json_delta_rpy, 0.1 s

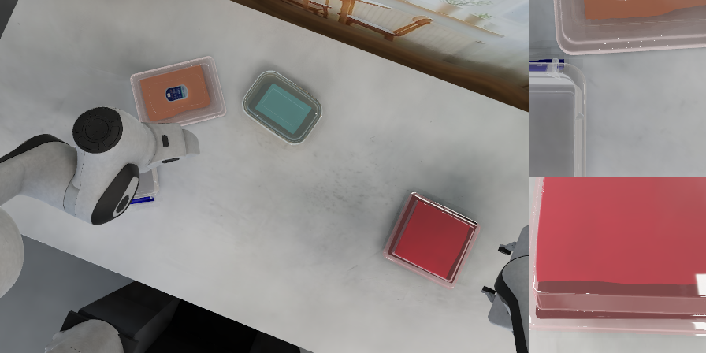R 519 -484 116, 1 25 -97, 100 -1 0, 77. L 452 244 113, 0 -3 -100, 55 -83 2, 36. Camera 438 -14 973, 8 4 -100, 40 -92 0

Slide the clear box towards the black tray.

{"right": {"grip": 1.00}, "left": {"position": {"x": 0.0, "y": 0.6, "z": -0.1}, "rotation": {"roll": 0.4, "pitch": 0.0, "yaw": 0.1}, "grip": 0.48}}
